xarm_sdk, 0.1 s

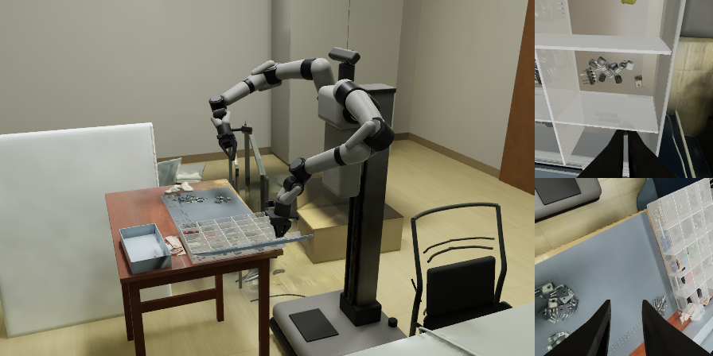R 382 -177 200, -10 56 -82, 36 79 49, 24. L 340 236 31, 12 0 -99, -99 -3 -12, 3. Camera 911 1702 823, -32 -88 -34, -94 34 0
right.set_servo_cartesian([381.8, -176.8, 200.3, 149.0, -16.1, 164.9])
right.set_gripper_position(228)
left.set_servo_cartesian([340.4, 235.9, 30.8, -172.9, 0.1, -88.3])
left.set_gripper_position(32)

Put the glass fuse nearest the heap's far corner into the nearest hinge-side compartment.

right.set_servo_cartesian([381.8, -176.6, 200.3, 149.2, -16.1, 164.9])
right.set_gripper_position(230)
left.set_servo_cartesian([343.7, 232.7, 31.8, -171.8, -0.2, -88.7])
left.set_gripper_position(0)
